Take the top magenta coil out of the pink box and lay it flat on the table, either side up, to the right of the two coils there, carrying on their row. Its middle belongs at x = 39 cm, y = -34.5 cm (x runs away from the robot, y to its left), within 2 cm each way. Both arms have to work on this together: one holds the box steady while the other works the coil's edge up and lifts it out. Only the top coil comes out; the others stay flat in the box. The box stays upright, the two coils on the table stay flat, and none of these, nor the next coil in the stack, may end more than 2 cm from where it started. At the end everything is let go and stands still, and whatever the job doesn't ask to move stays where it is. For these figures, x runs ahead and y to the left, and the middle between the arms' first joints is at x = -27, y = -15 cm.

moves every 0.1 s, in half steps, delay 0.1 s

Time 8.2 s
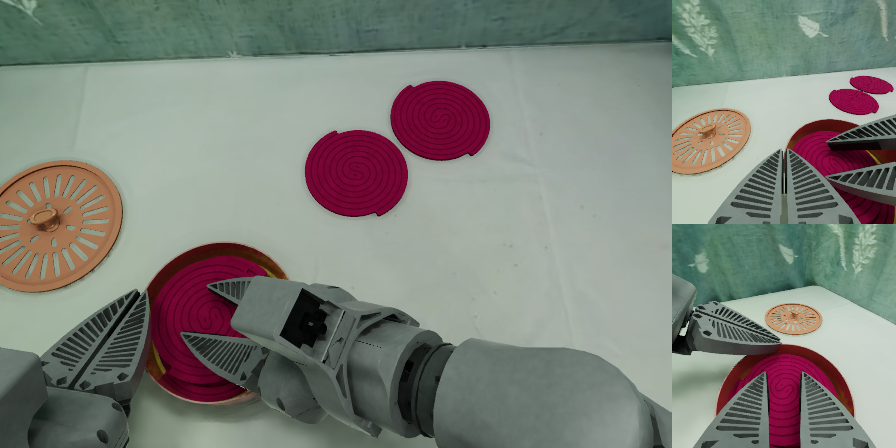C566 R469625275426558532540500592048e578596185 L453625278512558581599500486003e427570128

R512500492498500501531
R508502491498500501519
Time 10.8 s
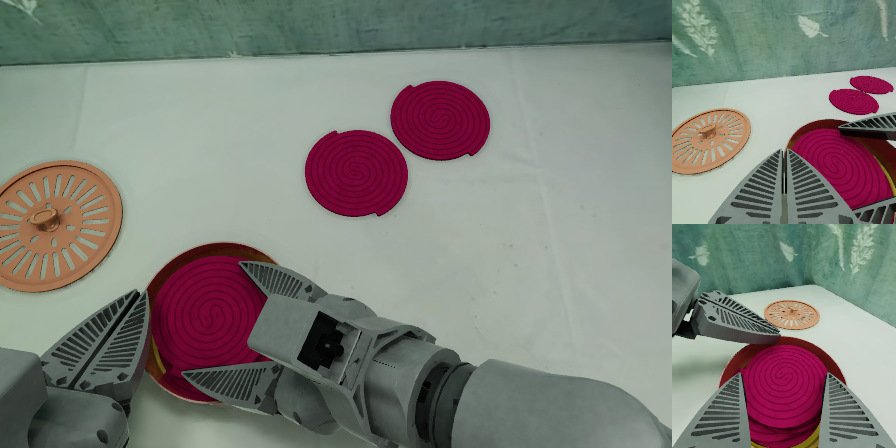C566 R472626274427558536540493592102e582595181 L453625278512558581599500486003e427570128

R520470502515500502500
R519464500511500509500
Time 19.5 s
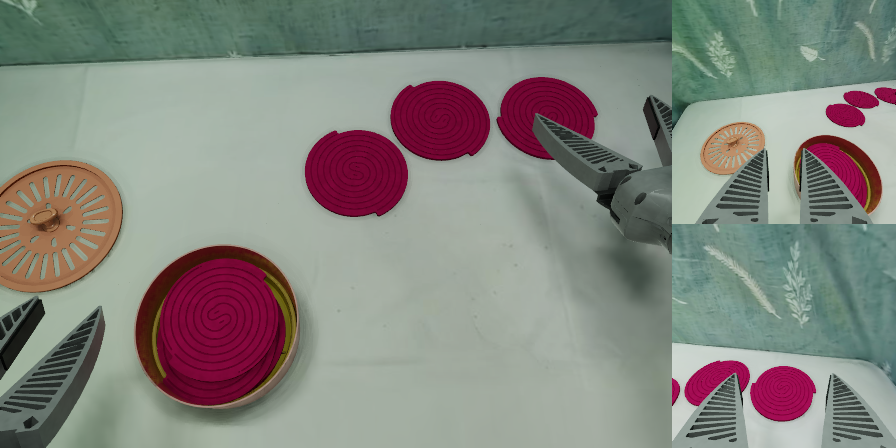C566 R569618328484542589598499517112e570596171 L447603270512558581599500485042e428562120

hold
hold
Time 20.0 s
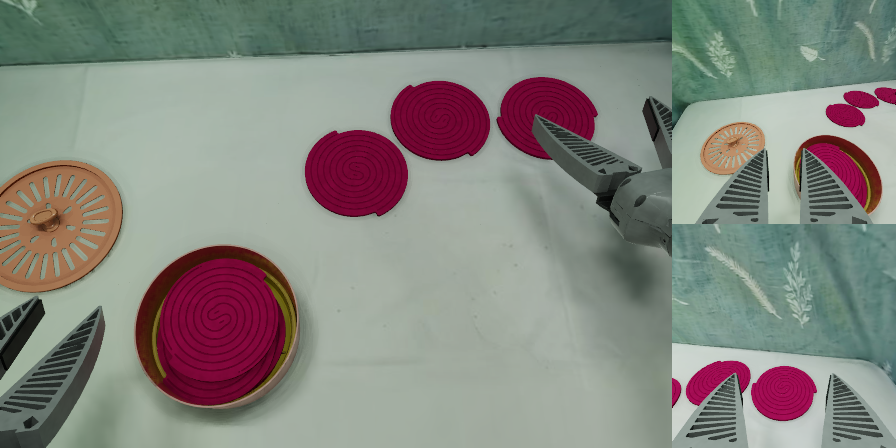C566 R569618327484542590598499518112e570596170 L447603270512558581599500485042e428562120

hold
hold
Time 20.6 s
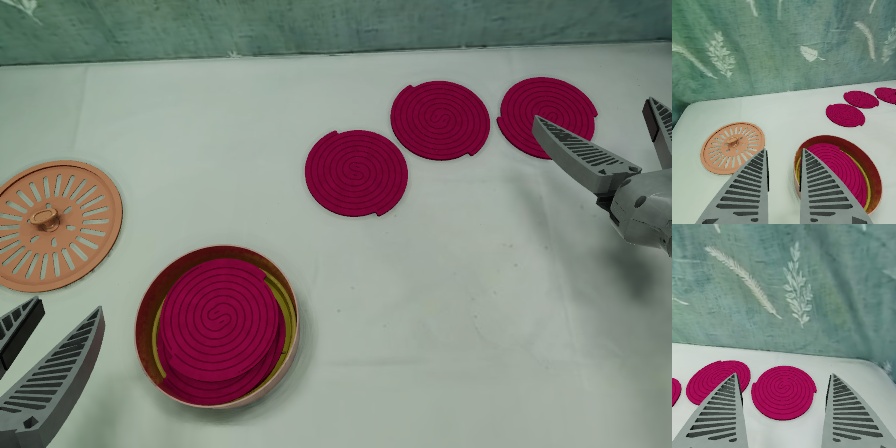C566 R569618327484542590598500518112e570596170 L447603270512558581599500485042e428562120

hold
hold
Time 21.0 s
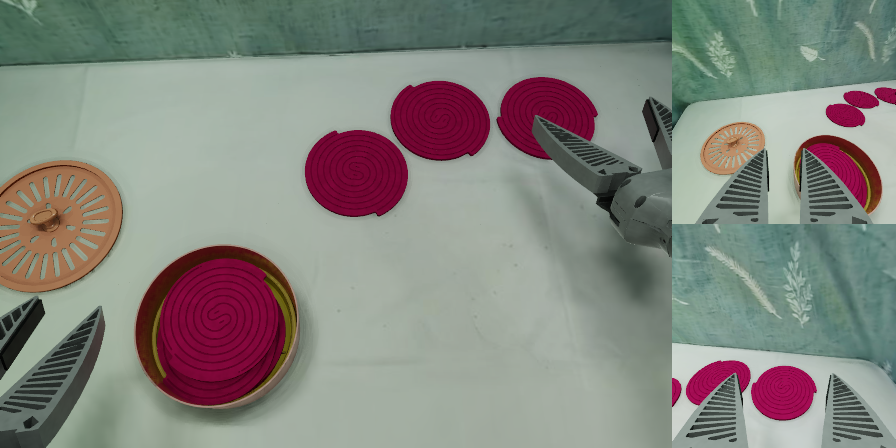C566 R569618327484542590598500518112e570596170 L447603270512558581599500485042e428562120

hold
hold
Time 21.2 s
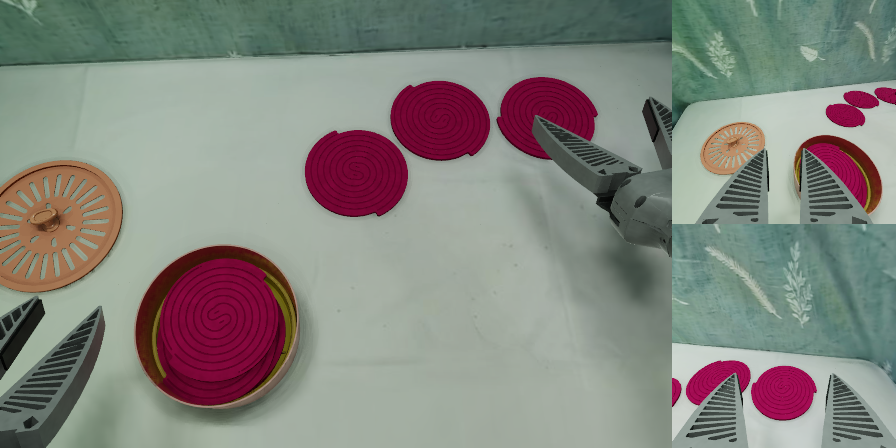C566 R569618327484542590598500518112e570596170 L447603270512558581599500485042e428562120

done
